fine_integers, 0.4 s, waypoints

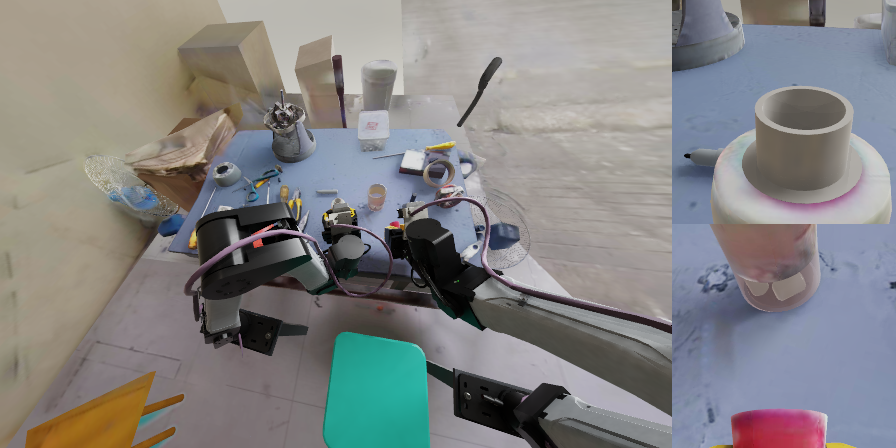R 319 -47 86, 74 39 -55, 39 -91 -13, 24. L 352 119 78, 94 33 -7, 33 -94 0, 41. Camera 60 -2 568, 45 21 -87, 23 -97 -12
31901,-4712,8601,-24926,-4122,-12919,2385,35182,11874,7832,-21162,-3575,-19696,4051

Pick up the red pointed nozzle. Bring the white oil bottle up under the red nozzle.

29718,-4746,9850,-27306,-1145,-8020,1140,35181,11873,7833,-21179,-3555,-19700,2737
